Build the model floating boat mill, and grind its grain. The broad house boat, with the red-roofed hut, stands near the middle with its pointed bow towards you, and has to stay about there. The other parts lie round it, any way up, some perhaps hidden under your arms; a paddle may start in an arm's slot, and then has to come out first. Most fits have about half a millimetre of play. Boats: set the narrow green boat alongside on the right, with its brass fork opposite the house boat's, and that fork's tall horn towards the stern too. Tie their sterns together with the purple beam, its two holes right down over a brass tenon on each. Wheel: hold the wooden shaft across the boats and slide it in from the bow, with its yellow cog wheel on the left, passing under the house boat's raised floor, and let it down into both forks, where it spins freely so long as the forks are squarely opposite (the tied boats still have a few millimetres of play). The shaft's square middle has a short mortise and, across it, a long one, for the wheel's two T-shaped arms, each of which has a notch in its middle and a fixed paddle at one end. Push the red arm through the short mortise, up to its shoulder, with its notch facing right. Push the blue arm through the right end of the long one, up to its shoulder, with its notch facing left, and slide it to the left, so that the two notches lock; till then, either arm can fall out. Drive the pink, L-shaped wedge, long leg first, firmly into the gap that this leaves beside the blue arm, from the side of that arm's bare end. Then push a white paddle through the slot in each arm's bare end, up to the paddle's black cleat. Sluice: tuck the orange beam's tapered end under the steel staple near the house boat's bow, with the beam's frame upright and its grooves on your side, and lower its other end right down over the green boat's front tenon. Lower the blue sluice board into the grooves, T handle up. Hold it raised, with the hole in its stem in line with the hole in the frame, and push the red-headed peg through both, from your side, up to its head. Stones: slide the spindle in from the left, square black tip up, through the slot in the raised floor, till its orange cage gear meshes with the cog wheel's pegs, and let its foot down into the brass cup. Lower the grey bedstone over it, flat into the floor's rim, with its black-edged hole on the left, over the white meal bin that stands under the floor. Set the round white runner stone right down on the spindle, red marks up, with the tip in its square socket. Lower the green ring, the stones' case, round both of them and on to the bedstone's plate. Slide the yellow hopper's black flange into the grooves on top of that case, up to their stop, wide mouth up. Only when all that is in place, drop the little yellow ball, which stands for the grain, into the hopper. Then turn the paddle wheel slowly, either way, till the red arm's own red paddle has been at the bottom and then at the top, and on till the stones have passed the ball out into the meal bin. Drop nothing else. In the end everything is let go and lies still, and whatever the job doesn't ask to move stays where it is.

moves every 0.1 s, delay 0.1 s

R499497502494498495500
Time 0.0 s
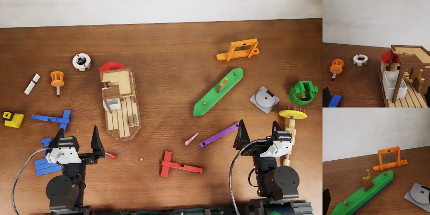C568 R571680312499510600599514499096 L445678306496508600600491504096

R497495503489496491500
R495487506486494487500
R494472508490492486500
R494470511490490486460
R493474513489489486460
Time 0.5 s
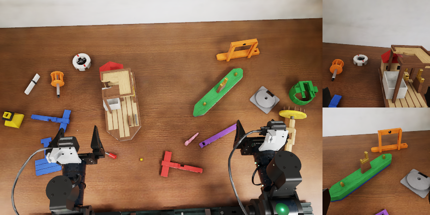C568 R570683313497533594600503502085 L445678306496508600600491504096

R492476517489487486477
R492477520490486487495
R493479524490485488500
R493481526490484489500
R492484529491483490500
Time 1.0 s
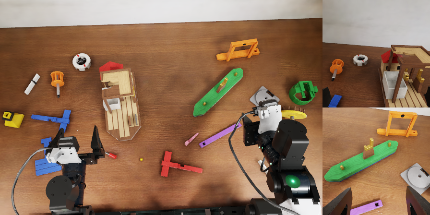C568 R568682319490557582598490518052 L445678306496508600600491504095

R492486531491482491500
R493490533491482492500
R494492536491481494500
R494497537491481495500
R495502539491480496500
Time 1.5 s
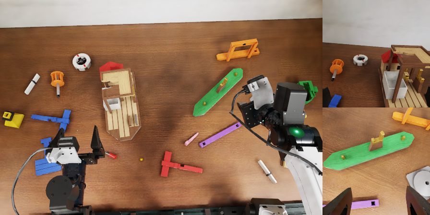C568 R567686330482577562591489540052 L445678306496508600600491504095

R495507539492480498500
R495509538493480500500
R495503529497485501500
R495503526500487501500
R495502523500489502500
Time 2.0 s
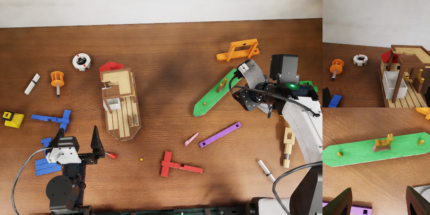C568 R566695341473587541580497560052 L445679306496508600600491504095

R496505523500490502500
R497503519500492502500
R496500516502494502500
R495497516503496502500
R495497515504497502500
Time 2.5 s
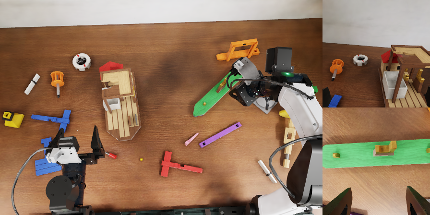C568 R565700345469589534575501566052 L445679306496508600600491504095

R495497516504497502500
R494497515504497502500
R494497515504497502500
R493497516504497501500
R494494514504497501500
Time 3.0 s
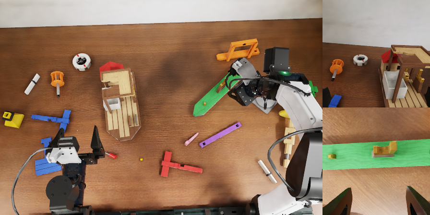C568 R565703346469589532575502566052 L445679306496508600600491504095

R494492514505497501500
R494490513505497501500
R494490513505497501500
R494490512505497501500
R494490512505497501500
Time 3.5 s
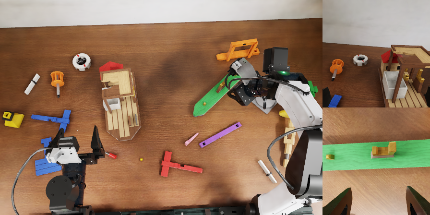C568 R564704347468589532575502566052 L445679306496508600600491504095

R494490512505497502500
R494490512504497502500
R494490512504497502500
R494490512504497501500
R494490511504498501500
R494491511504498501500
R494491511504498501500
R494491511504498501500
R494491511504498501500
R494491511504498501500
R495492509504498501500
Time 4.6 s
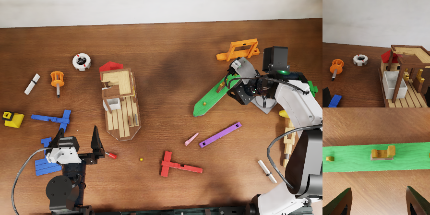C568 R564703348468589533574502567052 L445679306496508600600491504095

R497495506502498501500
R498498503
R498498502
hold
hold
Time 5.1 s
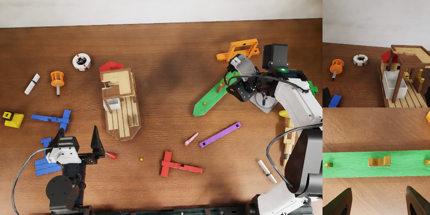C568 R563702350467588535574500568052 L445679306496508600600491504095

hold
hold
hold
hold
hold
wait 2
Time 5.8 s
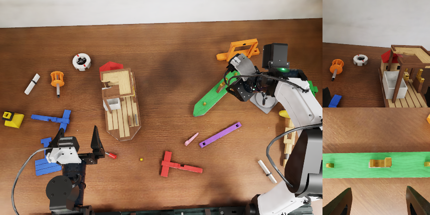C568 R563702350467588535573500568052 L445679306496508600600491504095

hold
R496506505
R493511510
R492514511501500500500
R495513510
R497510507
R498511504
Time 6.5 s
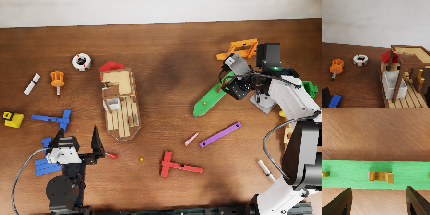C568 R560706353466587535571500570052 L445679306496508600600491504095

R499509502499503500500
R500509501499503500500
R500510502499503500500
R499511502499503500500
R499513501498503500500
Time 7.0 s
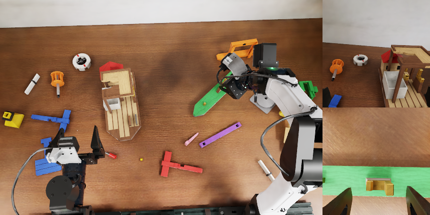C568 R559708355465587536571499571052 L445679306496508600600491504095

R500510500498503500500
R501508499499503500500
R502505499499503500500
R502505498499503500500
R502505497499503500500
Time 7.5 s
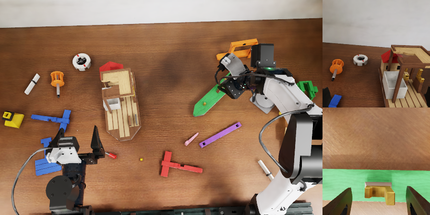C568 R558709356465587536571500571052 L445679306496508600600491504095

R502505497499503500500
R502506497498503500500
R502506497498503500500
R502505497498503500500
R502506497498502499500
R502506497
R502505497
R502505497
R502505497
R503505497
R503505497499503499500
R503505497499503499500
R503505497498503500500
R503505497498503500500
R503505497499503499500
R503505497499503499500
R503505497498503499500
R503505497498503499500
R503505497499503500500
R503505497499503499500
R503505497498503499500
R503505497498503499500
R503505497498503499500
R503505497499503500500
R503505497499503499500
R503505497
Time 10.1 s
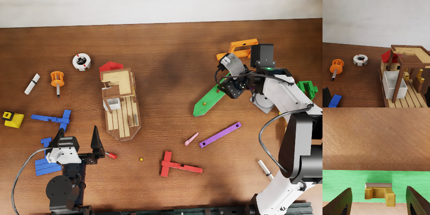C568 R558710356465587536571500570052 L445679306496508600600491504095

R503505496
R503505496
R503505496
R503505497
R503505496
R502505496
R502505496
R502505496
R502505496
R502505496
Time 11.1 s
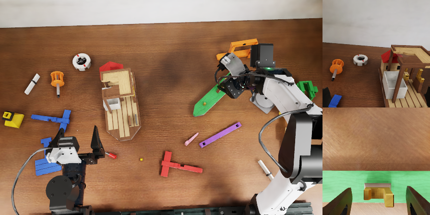C568 R558710356466587536572500569052 L445679306496508600600491504095

R502504496
R501502497
hold
hold
R500498501
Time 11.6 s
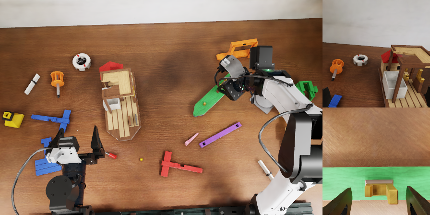C568 R558711355467588535573500569052 L445679306496508600600491504095

R500498500
R500498500
R500498500
R500497501
R500497501
R500497501
R500497501
R499500501
R498502502
R499502502
R499503500
R500503500499500501460
R500503500499500501460
R500503500499500500470
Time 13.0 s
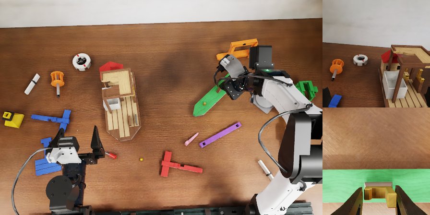C568 R558711356467587536573499569029 L445679306496508600600491504095

R500503500499500500474
R500503500499500500474
R500503500499499500474
R500503500
R500503500
R500503500
R500503500
R500503500
R500503500
R500503500
R500503500
R500491500500500500490
R500478501
R500468502
R499458506503499500490
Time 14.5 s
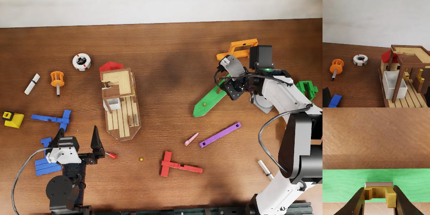C568 R558711353467589531573503568027 L445679306496508600600491504095

R494452511506496500490
R488446516509493501490
R477445521511486501490
R469448522512480502490
R462459520510475502490
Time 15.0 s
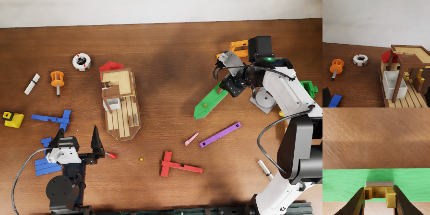C568 R555703353467591526569504572027 L445679306496508600600491504095

R459472516508473503490
R457484511506472503490
R456486509505471504490
R455484508506471505490
R454482508507471506490
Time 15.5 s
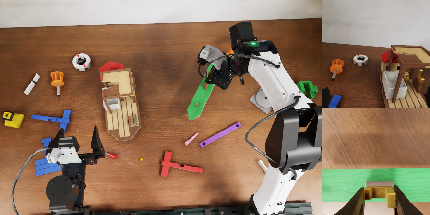C568 R541699355463592514544504590027 L445679306496508600600491504095

R454483505507471507490
R453484502506471508490
R454486500506471509490
R457487499505473509490
R466486500505479509490
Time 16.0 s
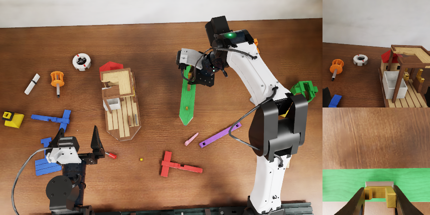C568 R526699353459591501512505599027 L445679306496508600600491504095

R471488501505483509490
R475489501505485509490
R476490500504486508490
R480489501503489508490
R483491502503492508490
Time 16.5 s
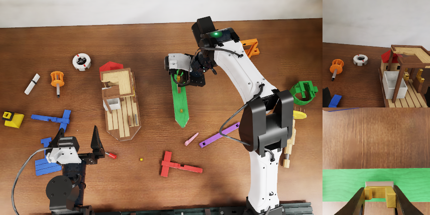C568 R518701352457590493492503600027 L445679306496508600600491504095

R487491504503494508490
R489493503502496508490
R488496503502496507490
R488499502502496507490
R488502499500496507490
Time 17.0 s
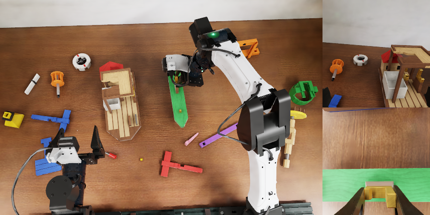C568 R517702352456590494489501599027 L445679306496508600600491504095

R490501497499496506490
R491499497499496506490
R491497498499496506490
R491496498499497506490
R491496498499497506490
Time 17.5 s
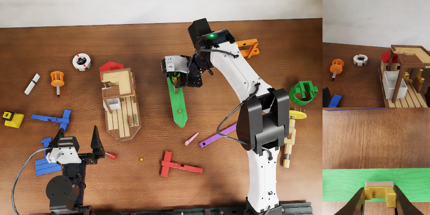C568 R516704352456590494488501599027 L445679306496508600600491504095

R491495498500497507490
R491494498500497507490
R491494498500497506490
R491492498500497506490
R491492499500497506490
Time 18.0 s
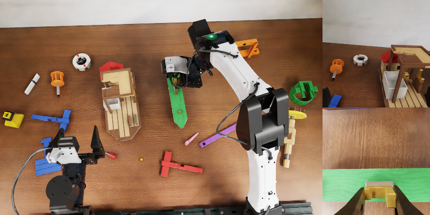C568 R516704352456590494488501599027 L445679306496508600600491504095

R491492499500497506490
R492492499500497506490
R492492499500497506490
R492492499500497506490
R492492499500497506490
R492492499500497506490
R492492499500498506490
R494493501500499505490
R496495501500499503490
R497495501
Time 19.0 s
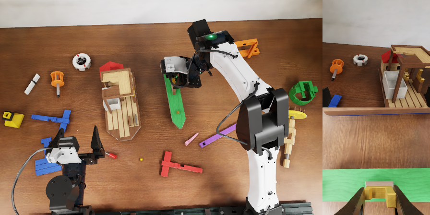C568 R514703352453588492486501599027 L445679306496508600600491504095

R498496503
R498496503
R498496503
R498495503
R498495503
R498501503
R498506503500501500490
R499509501
R499512500
R499512500
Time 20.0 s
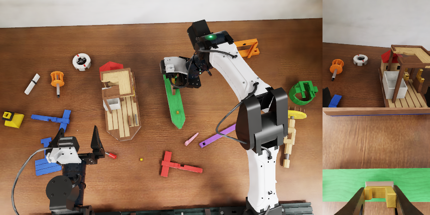C568 R514705352452588493485500599027 L445679306496508600600491504095

R499513499
R499514499
R499515500498501499490
R499512498497501499490
R500508499
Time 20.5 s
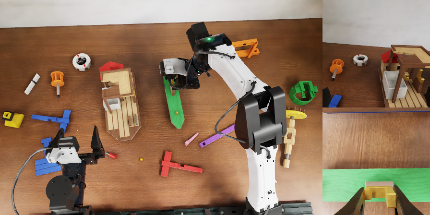C568 R514708352453588492485501599027 L445679306496508600600491504095

R500504499
R499502500
hold
hold
hold
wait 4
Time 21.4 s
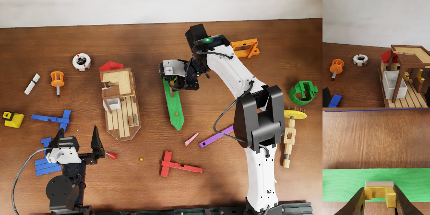C568 R513709352453588491486502599027 L445679306496508600600491504095

hold
hold
R502501501
R504502503500501500490
R504504503
R505505503500502500490
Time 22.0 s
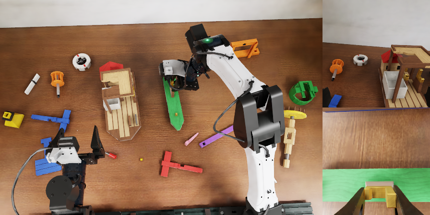C568 R513710352453588491486503599027 L445679306496508600600491504095

R505504502
R505503500
R506503499
R505502500
R505501500
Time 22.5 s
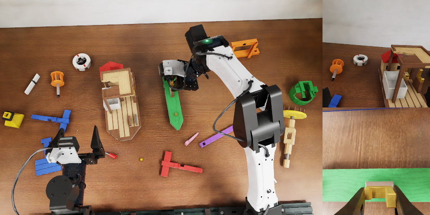C568 R513711353453588492487503599027 L445679306496508600600491504095

R506501500
R505501500
R505501500
R505501500
R505501500
R506501500
R505501500
R503500500
R503499501
R503499501
R502499500
R502499500
R502499500
R502499500
R502499500
R502499500
R502499500
R502499500
R502499500
R502499500
R499500499
R496500499500499501490
R495500499
R495499498499499501522
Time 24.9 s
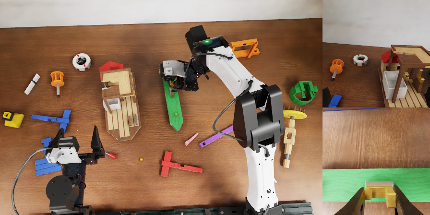C568 R513711352452588491487503599027 L445679306496508600600491504095

R496500499499499501522
R496499499500500501518
R498501500
hold
hold
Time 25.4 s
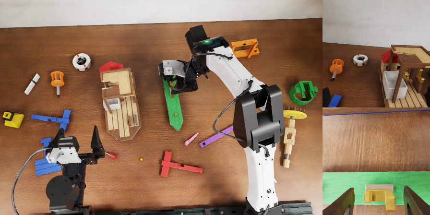C568 R512711352450586491487503599047 L445679306496508600600491504095

R502500500
R505499501
R507497501500501497500
R505497501
R505497502
R504497503
R504497503
R504497503
R504497503
R504497503
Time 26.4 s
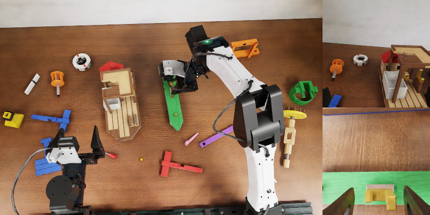C568 R513711352450586491487503599047 L445679306496508600600491504095

R504497504
R503497505
R502496505
R501496504
R500496504
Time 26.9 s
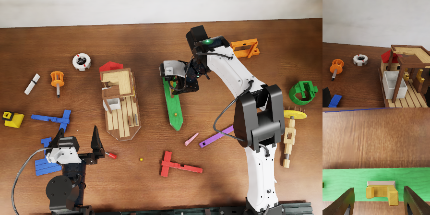C568 R514711352452587491488504599047 L445679306496508600600491504095

R500496504
R500496504
R500496504
R500496504
R500497503
R500498502
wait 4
R505490501
R511482501
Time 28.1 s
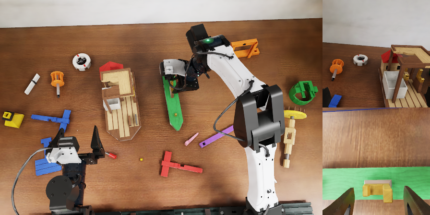C568 R514710352453588491488504599047 L445679306496508600600491504095

R513473502501502499500
R512467501502503498500
R506460496503507496495
R502456491503512495495
R502455487502519494500
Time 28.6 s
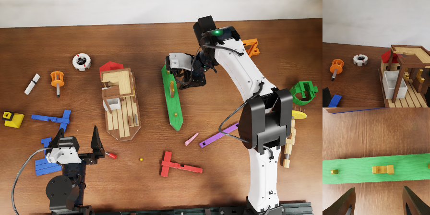C568 R519699352455589493493504600044 L445679306496508600600491504095

R501458481500523493500
R501466474497525493500
R502474471495526493500
R505483472494527494500
R506487474494528494500
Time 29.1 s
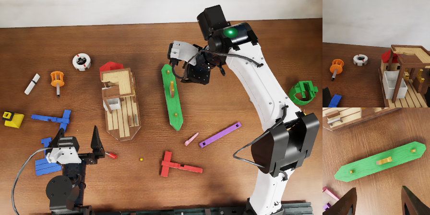C568 R521678346461591510521498598043 L445679306496508600600491504095

R505500478492527494500
R504512481491527493500
R504526484488527492500
R504533486488526492500
R504534488489526491500
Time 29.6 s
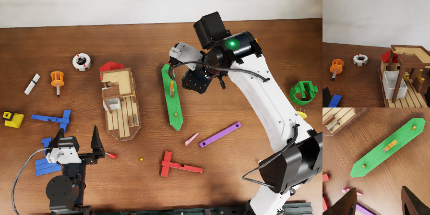C568 R523675339471595515552502586043 L445679306496508600600491504095

R504533488490526491500
R504532488492526491500
R504533488493527491500
R506533487494527490500
R506531487495527490500
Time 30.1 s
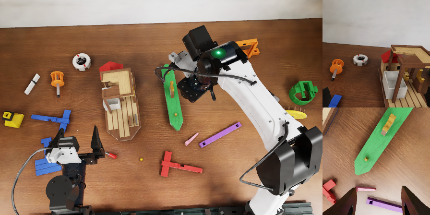C568 R524686334486598511578504562043 L445679306496508600600491504095

R507530486496527490500
R508529486497527490500
R509529486498527489500
R509528486499527489500
R510528486500527489500
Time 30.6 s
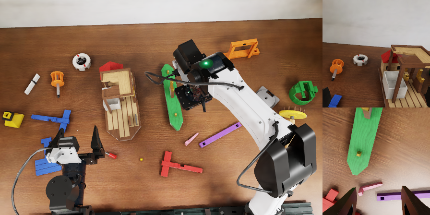C568 R527694330500600510594497534043 L445679306496508600600491504095

R511528486501527489500
R512528485502527488500
R513527485503526488500
R513527485505526488500
R514526486506526488500
